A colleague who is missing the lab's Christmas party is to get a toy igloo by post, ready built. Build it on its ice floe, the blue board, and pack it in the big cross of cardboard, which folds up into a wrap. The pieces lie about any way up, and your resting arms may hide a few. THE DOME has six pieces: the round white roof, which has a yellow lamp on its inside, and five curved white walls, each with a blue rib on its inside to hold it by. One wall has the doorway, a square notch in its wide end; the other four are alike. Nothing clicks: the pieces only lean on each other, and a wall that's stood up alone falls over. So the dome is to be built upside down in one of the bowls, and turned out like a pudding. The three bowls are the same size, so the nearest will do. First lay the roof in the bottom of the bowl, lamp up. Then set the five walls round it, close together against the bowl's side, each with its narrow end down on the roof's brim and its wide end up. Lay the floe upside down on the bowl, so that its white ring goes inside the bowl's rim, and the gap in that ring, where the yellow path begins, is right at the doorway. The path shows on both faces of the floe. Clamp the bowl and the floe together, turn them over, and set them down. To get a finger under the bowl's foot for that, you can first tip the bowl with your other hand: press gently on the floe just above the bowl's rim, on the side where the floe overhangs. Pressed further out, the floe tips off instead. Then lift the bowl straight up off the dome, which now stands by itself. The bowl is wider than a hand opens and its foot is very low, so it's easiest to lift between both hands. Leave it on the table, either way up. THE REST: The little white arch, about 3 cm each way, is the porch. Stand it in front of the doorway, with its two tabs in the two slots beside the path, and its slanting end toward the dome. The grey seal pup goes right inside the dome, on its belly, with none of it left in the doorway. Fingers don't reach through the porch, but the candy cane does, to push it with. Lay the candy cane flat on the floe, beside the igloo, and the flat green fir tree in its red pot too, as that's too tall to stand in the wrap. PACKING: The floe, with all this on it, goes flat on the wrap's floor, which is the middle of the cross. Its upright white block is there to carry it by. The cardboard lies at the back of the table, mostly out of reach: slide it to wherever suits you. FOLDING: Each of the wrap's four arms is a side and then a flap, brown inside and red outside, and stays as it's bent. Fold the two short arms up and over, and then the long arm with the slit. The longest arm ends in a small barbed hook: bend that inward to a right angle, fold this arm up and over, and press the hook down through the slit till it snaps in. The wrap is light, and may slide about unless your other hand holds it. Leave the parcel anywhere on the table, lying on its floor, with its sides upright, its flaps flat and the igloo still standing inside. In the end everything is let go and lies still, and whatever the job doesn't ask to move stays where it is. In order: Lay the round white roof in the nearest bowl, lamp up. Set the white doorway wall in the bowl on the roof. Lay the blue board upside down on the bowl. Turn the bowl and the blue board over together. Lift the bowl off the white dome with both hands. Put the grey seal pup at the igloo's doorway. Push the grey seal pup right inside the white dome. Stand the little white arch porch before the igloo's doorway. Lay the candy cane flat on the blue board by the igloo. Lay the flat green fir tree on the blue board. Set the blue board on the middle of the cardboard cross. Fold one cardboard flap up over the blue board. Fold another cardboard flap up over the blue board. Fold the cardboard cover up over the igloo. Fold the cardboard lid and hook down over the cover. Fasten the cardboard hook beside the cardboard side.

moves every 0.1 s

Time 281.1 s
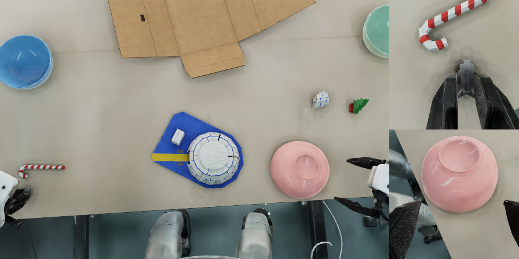C577 R582686266428563529540503591081e592640217 L412702261523586546589501454015e429643210

L495504491496499502490
L495504491496499502490
L495504491495499502490
L495504491495499502490
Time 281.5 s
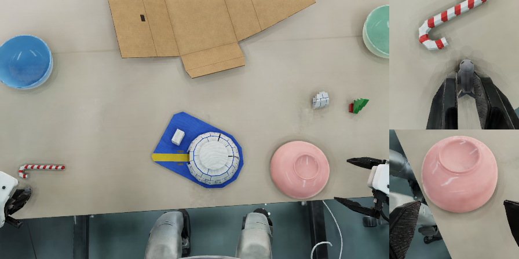C577 R582686266428563529540503591081e592640217 L412702261523586546589501454015e429643210

L495504490495499502490
L495504491496499502490
L495504491496499502490
L495504491496499502490
L495504491496499502490
L495504491496499502490
L494504491496499502490
L494504491496499502490
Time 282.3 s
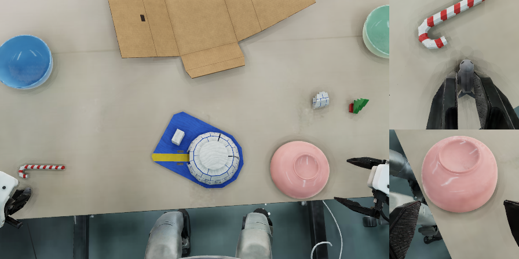C577 R582686266428563529540503591081e592640217 L412702261523586545589501454015e429643210

L495504492497499501490
L495504492497498501490
L496504493497498501490
L496504493497499501490
L497504493497499501490
L497494493497499501490
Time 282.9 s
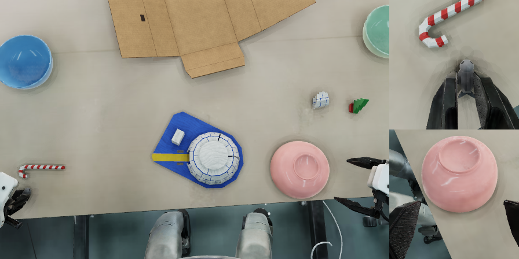C577 R582686266428563529540503591081e592640217 L411702260522587544589501454015e429642210

L497485493497499501490
L501474499498500498490
L505466510501502495490
L508474511501503493490
